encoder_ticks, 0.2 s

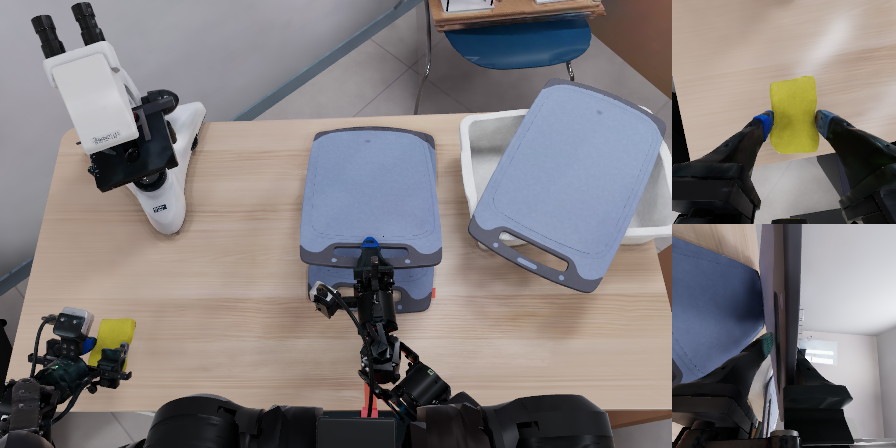R joints 0 3 -43 74 -82 -12 -39, 331 -8 152, 98 5 -19, 19 -1 98, 10. L joints 30 -65 2 56 -51 -35 0, 187 435 87, 57 -11 -81, -18 -98 0, 51. Camera -3 1 994, 40 5 -91, -1 -100 -6
2050,2077,1560,2886,1119,1915,1601,10,2392,1313,2074,2690,1463,1645,2044,51

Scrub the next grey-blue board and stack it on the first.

2112,2059,1499,2776,1145,1829,1531,0,2397,1314,2074,2692,1461,1652,2038,10
